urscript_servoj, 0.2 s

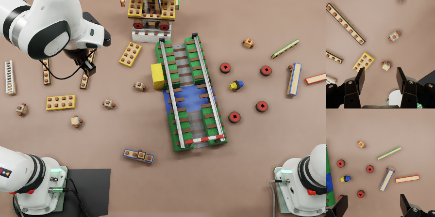R joints -4 0 4 -91 0 89 -8, 548 -526 456, -3 0 -100, 13 -99 0, 88. L joints -20 -25 -17 -138 0 110 11, 333 304 304, 1 14 -99, -73 -68 -10, 55. Camera -93 19 1035, 35 1 -94, 0 -100 -1
servoj([-0.0756, -0.0018, 0.0638, -1.5903, 0.0084, 1.5573, -0.1380]) # right
rq_move(0) # right
servoj([-0.3480, -0.4322, -0.2992, -2.4114, 0.0051, 1.9269, 0.1968]) # left
rq_move(96) # left

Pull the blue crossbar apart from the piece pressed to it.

servoj([-0.4065, -0.4721, -0.3277, -2.4834, -0.0161, 1.9657, 0.2370]) # left
rq_move(94) # left
